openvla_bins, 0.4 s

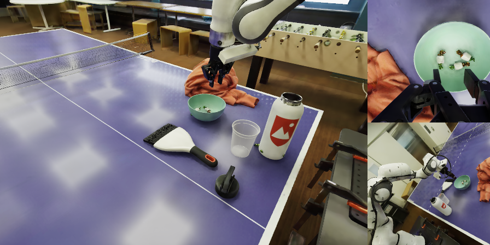R 131 -163 801, 0 69 72, -87 35 -34, 38. Camera 506, 2 -81 -58

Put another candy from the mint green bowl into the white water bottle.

125 145 151 129 134 133 111
